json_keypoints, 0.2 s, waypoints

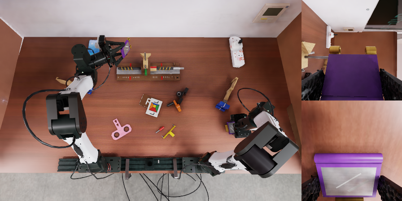R 184 -430 18, 1 2 -100, -100 -8 -1, 63. L 497 131 249, 45 -89 -1, 2 0 100, 64. Camera 38 5 903, 31 0 -95, 0 -100 0
{"right": {"points": [182.6, -432.4, 138.0, 225.4, -427.3, 18.5, 142.3, -433.6, 17.5]}, "left": {"points": [443.2, 238.3, 250.2, 497.7, 130.9, 290.8, 496.3, 131.2, 207.1]}}

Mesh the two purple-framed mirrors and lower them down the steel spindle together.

{"right": {"points": [183.6, -435.6, 157.1, 208.7, -434.5, 37.9, 167.0, -437.8, 36.4]}, "left": {"points": [443.1, 238.3, 250.1, 497.3, 131.0, 270.4, 496.5, 131.1, 227.3]}}
